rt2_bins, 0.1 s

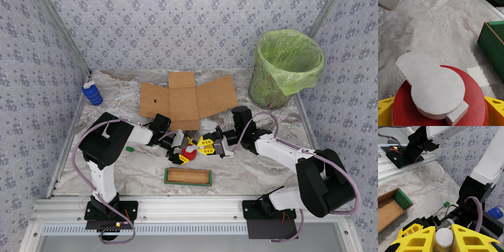R 196 -42 171, -22 96 -17, 68 28 67, 13. L 235 4 20, -26 -87 -42, -96 26 5, 70. Camera -112 -1 853, 50 0 -87, 0 -100 -1

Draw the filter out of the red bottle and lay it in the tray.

0 128 128 128 128 128 128 255 128 128 128 128 128 128 93
